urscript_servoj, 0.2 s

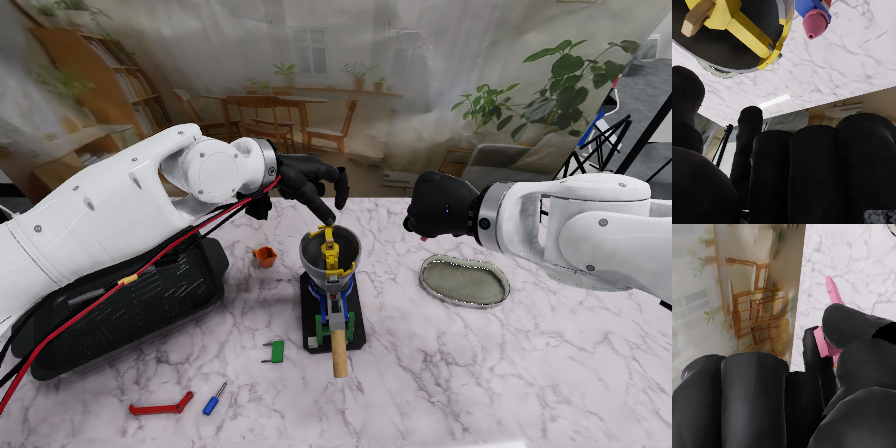R joints 21 -24 -35 -120 -66 -7 8, 487 -170 293, 42 -24 -87, -61 -79 -7, 6, tips -9 -140 181, 4 -155 186, -24 -135 99, -2 -129 88, 10 -129 84. L joints 24 -57 -18 -80 6 1 -29, 539 -6 258, -40 -63 -66, 92 -29 -27, 37, tips -20 132 200, -6 174 192, -23 135 90, -9 132 79, 7 126 76. Camera 96 -11 705, 68 0 -73, 0 -100 1
servoj([0.3636, -0.4113, -0.6176, -2.0860, -1.1595, -0.1167, 0.1374]) # right
rq_move(238) # right
set_thumb([-0.009, -0.140, 0.181]) # right
set_index([0.004, -0.155, 0.186]) # right
set_middle([-0.024, -0.135, 0.099]) # right
set_ring([-0.002, -0.129, 0.088]) # right
set_little([0.010, -0.129, 0.084]) # right
servoj([0.4114, -0.9920, -0.3197, -1.3882, 0.0970, 0.0254, -0.5004]) # left
rq_move(155) # left
set_thumb([-0.020, 0.132, 0.200]) # left
set_index([-0.006, 0.174, 0.192]) # left
set_middle([-0.023, 0.135, 0.090]) # left
set_ring([-0.009, 0.132, 0.079]) # left
set_little([0.007, 0.126, 0.076]) # left

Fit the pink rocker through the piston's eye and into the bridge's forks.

servoj([0.3744, -0.4536, -0.6020, -2.0558, -1.1605, -0.1672, 0.0542]) # right
rq_move(255) # right
servoj([0.4201, -0.9960, -0.3273, -1.3935, 0.0803, 0.0630, -0.5078]) # left
rq_move(144) # left
set_thumb([-0.019, 0.132, 0.200]) # left
set_index([-0.005, 0.173, 0.192]) # left
